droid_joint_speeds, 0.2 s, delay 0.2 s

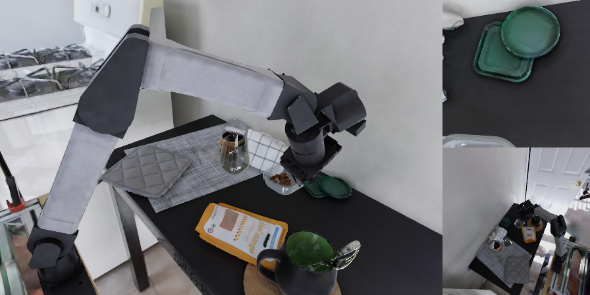R joints -28 120 102 -41 -24 -17, 458 -179 130, 61 14 -78, -2 -98 -18, 1. Camera 29 -422 510, 54 65 -54, 77 -64 2

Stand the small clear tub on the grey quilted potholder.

[0.21, -0.38, -0.39, 0.01, 0.03, 0.01, 1.00]
